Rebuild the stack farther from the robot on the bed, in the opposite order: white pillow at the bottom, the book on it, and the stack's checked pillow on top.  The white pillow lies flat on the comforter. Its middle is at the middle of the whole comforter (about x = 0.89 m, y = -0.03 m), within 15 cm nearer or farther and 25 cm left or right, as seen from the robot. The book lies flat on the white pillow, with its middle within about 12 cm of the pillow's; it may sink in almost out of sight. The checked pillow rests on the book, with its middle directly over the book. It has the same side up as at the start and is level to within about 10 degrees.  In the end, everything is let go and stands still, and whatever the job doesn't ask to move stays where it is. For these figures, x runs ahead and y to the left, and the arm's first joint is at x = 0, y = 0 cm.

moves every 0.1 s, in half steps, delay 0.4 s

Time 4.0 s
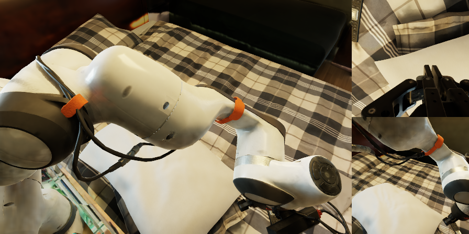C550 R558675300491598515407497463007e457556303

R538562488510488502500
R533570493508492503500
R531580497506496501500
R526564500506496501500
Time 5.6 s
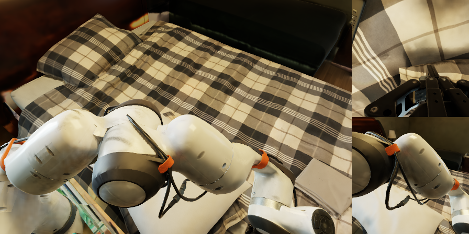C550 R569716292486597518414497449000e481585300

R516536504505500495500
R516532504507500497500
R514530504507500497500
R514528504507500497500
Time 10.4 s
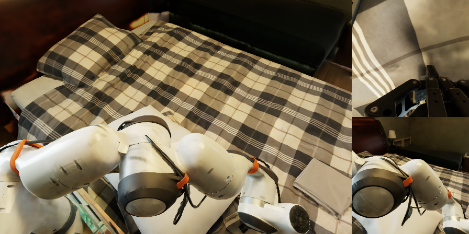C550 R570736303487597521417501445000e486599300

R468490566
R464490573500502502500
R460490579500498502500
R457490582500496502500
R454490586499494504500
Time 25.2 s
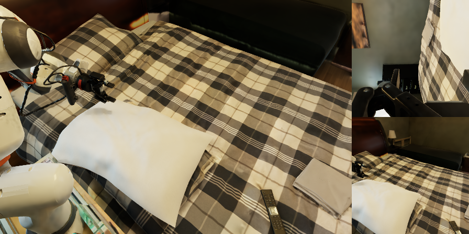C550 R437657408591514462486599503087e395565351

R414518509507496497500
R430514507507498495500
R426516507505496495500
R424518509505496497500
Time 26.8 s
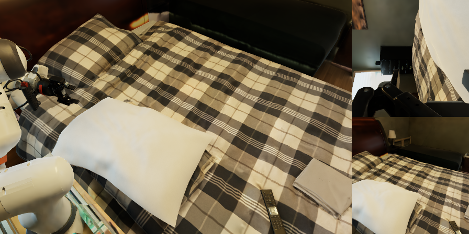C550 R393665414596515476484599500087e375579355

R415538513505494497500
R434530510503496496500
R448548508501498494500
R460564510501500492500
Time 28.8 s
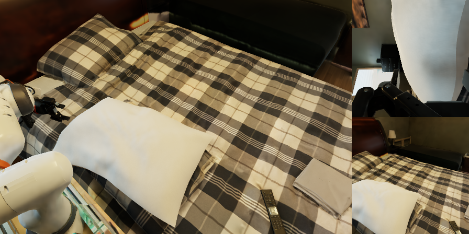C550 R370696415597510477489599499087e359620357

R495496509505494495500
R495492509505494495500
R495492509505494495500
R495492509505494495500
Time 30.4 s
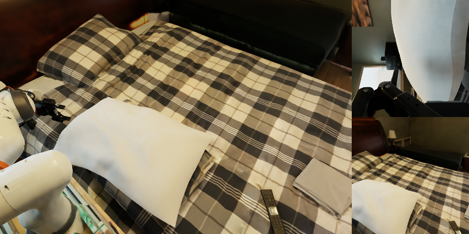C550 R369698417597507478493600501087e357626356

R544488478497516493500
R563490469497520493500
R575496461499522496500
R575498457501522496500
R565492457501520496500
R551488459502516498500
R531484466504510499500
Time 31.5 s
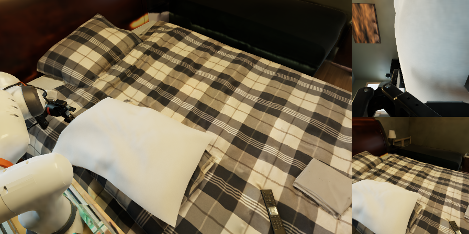C550 R384698412593501464499600498087e364624361

R524492473504508501500
R524492475504508501500
R524492475506508501500
R517492478506506501500
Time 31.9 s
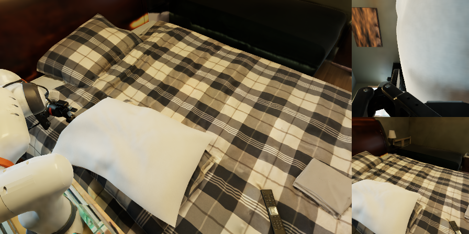C550 R386697410592499461500600497087e366622362

R511492479506504503500
R507492483506502503500
R505492483506502503500
R502494484506502503500
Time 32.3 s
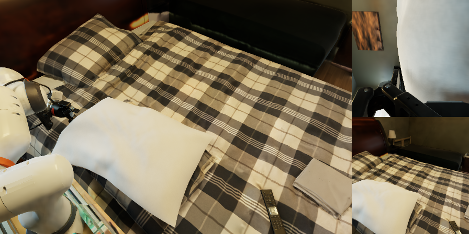C550 R389697408591498459501600497087e367621363

R502496484506502503500
R504498486
R508500489
R510504489
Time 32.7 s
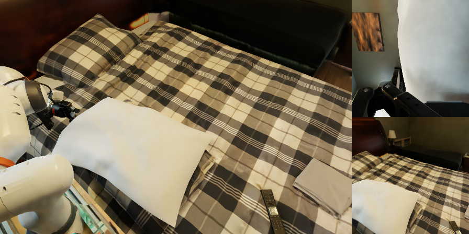C550 R390696408591498458501600497087e368620363

R507506491
R505508495
R500506498
R498504502
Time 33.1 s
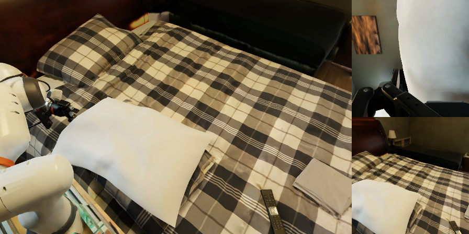C550 R390695407590501457499600500087e368617363

R497502504
R495500505
R495500505
R495500505
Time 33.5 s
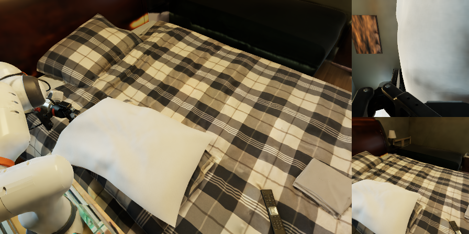C550 R391696405590500457500600499087e368615363

R495500505
R495500503
R497502504
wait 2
R498502500500500500460
R500502500498500500460
R500502500498500500460
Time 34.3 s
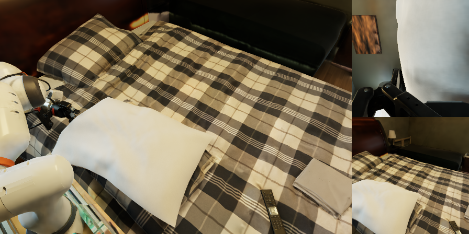C550 R391696406590501457499600500087e368615363

R500502500498500500460
R500502500498500500460
R500500500500500500460
R502496500500500500460
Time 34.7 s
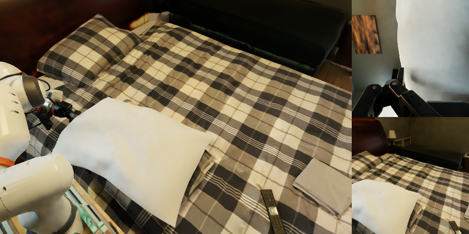C550 R390696406590501457499600500070e368615363

R502494502500500500461
R502494502500500500466
R502494502500500500466
R502494502500500500466
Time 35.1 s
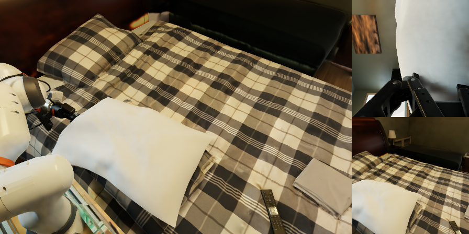C550 R390697406591501457499600499037e368616363

R502494502
R502494502
R502496502
R502496502
R502496500
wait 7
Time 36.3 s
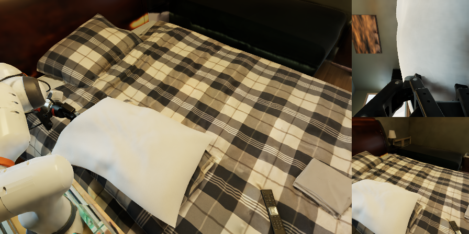C550 R390696406590500457499600499034e368616363

hold
R500460498499500496490
R500420498497500493490
R504386499496500489490
R506366499494500489490
R535366507494496489469
R567362512492492487469
R593390514492490487469
R607422514492488487490
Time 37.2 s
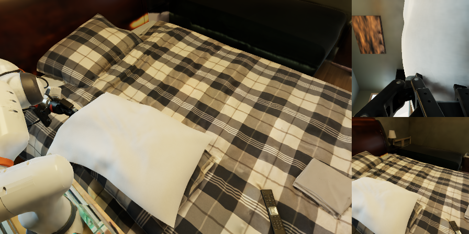C550 R390688407590498457501600499032e369611363

R611448515492488489490
R586464507492488489490
R580468508491488491490
R579468512493488491490
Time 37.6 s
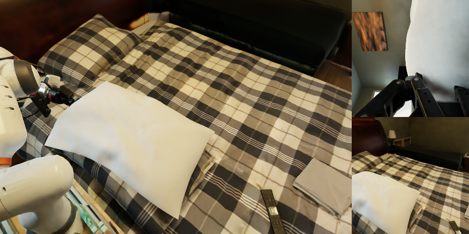C550 R397673411591498459502600500032e372599363

R586464521493486491490
R570464517495488491490
R576464518495488491490
R580464518495488493490
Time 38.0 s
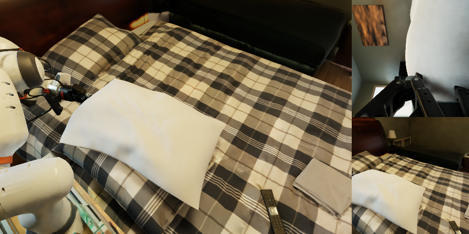C550 R411672414593497463502600499032e379592363

R587464524495488493490
R570464519495490491490
R574462519495490491490
R576464522495488491490
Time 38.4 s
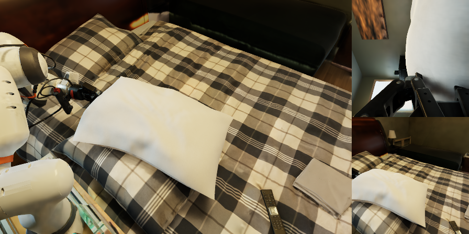C550 R422672418595498468502600500032e383589363

R585464527495486491490
R569464523495488491490
R573464523495490493490
R575464526495488493490
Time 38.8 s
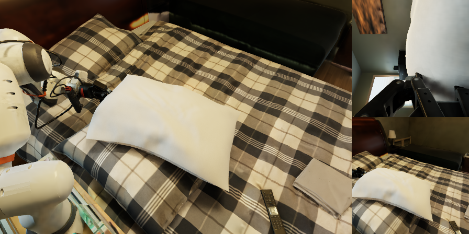C550 R434671421596498472502600500032e388586363

R582466531495486493490
R567466524495488491490
R571468523495490491490
R573472525497490493490
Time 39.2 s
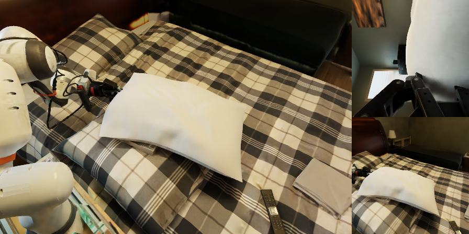C550 R445671425597499476501600500032e392583363

R582474533497488493490
R566472528497490493490
R568476529497488493490
R570480531497488493490
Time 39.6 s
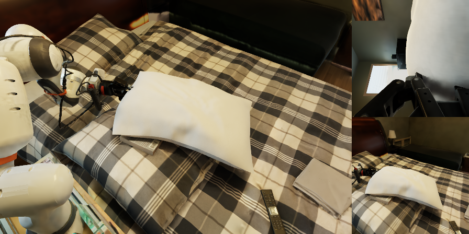C550 R457672429598500481500600500032e396582363

R579484536497486495490
R564482530497490493490
R568484531497490493490
R572488533497490493490
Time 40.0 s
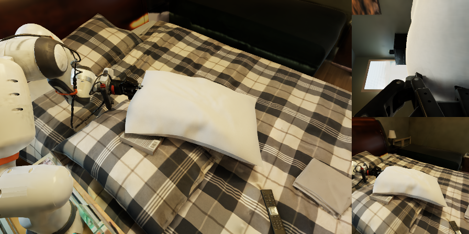C550 R468673432599501485499600500032e401581364

R579492540497488493490
R565490536495490493490
R569492537495490491490
R572496543497488491490
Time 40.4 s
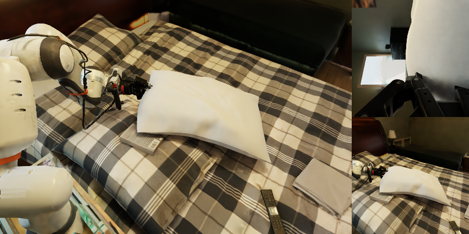C550 R479676435599504489496600501032e406581364

R581500551497488491490
R567494549499490492490
R573496550499490492490
R577496554499490492490
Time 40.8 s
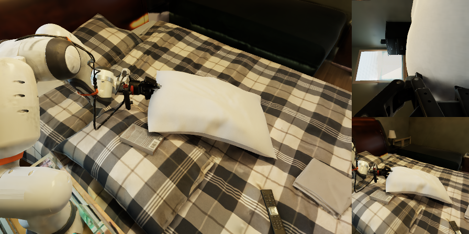C550 R489678438600507493493600500032e410582364

R586500560499488492490
R571494553500490490490
R575496554498490490490
R578498557498490490490
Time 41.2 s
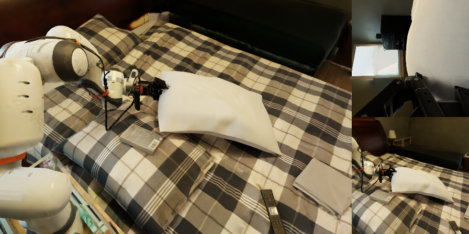C550 R500681441599510498490599500032e415584365

R588500562499488492490
R572496558500490490490
R574504556499488492490
R574512558499488492490
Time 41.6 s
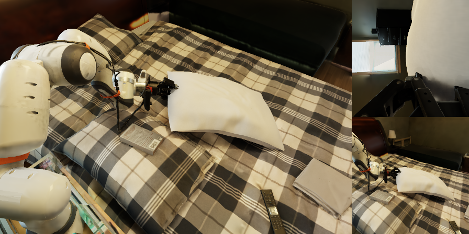C550 R510685444599513502487599500032e420587365

R579522563499486494490
R562520556499488494490
R547544550498490500490
R531566545497492504490
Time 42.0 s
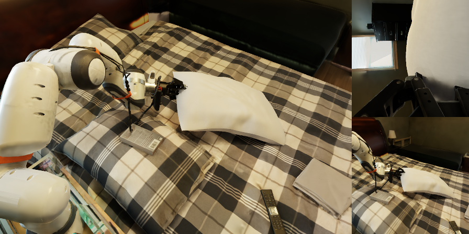C550 R521688447599515506485599499032e426591366

R520570542497494506490
R512582538497496508490
R509590534497496510490
R506592529498498512490
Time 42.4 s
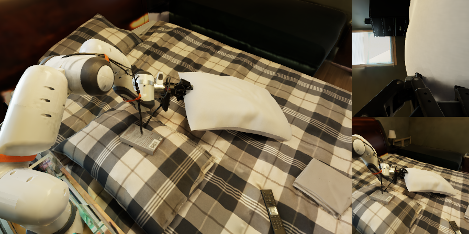C550 R530692450598516509484599499032e430597367

R502596525497498518490
R501594520497498522490
R501588518496498524490
R500576516497498522490
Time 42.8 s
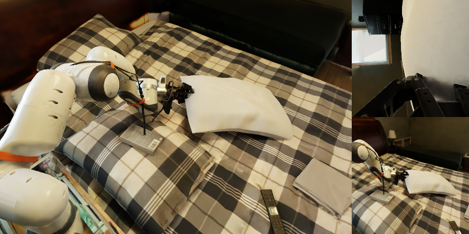C550 R531700452598518510482598498031e433604368

R498576514496498524490
R494578511496498524490
R490580511496498526490
R491582509496498526490
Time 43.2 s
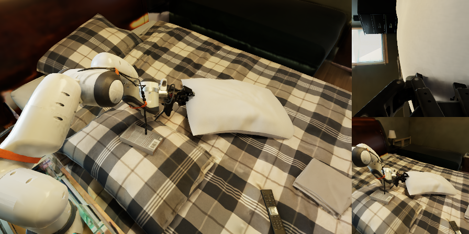C550 R532707454597521511480598498032e434609368

R491580509494498523490
R491580509494500523465
R491576509495500521465
R491570509497498520464
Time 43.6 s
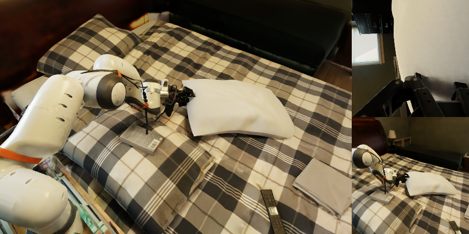C550 R533710454596524511476597498034e436611368

R491562507497498518490
R491558507497498518490
R491554507497498518490
R491552507498498516490
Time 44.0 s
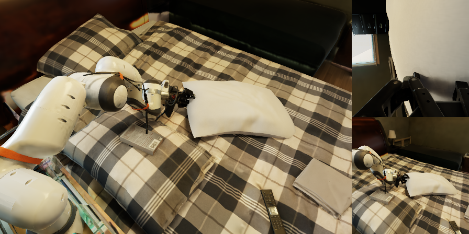C550 R532713454596527510473596497037e437613367

R493544507496498514461
R495530505497498508460
R497514506497500504460
R499500506498500500460
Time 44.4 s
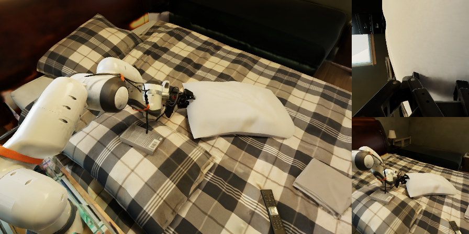C550 R532716454595531510469595497040e438614367

R499492504498500498460
R500492502
R500492500
R500494500
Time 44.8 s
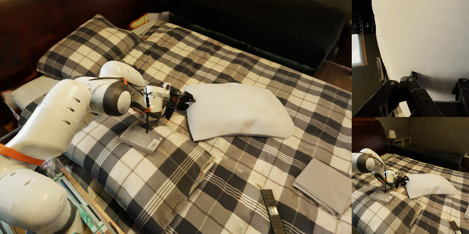C550 R531721455593536510464593496043e439617367

R500494500
R500494500
R500494500
R500494500
R500494500
R500494500
R498496500500500502490
R498500500499500504490
R498502500499500508514
R498504500498500512508
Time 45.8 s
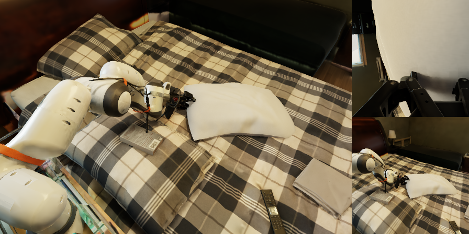C550 R531721455593536510464593496043e439617367

R498508500500500516534
R498508498502500516527
R501508496503502523533
R503506496504504527524
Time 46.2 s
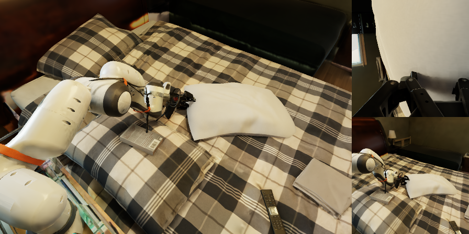C550 R532721455593536510464593494047e439617367

R503506496502506537515
R505508497502508543506
R505508497501508547500
R505510497501508549500
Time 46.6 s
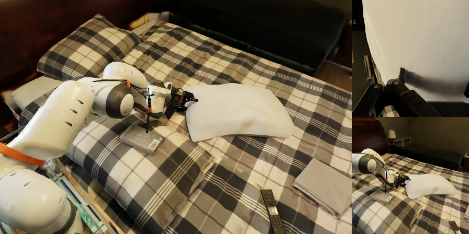C550 R531725455588545511456589490076e442617365

R477504492503506533500
R451496490505506517500
R425486484505506509500
R408476478501506506500
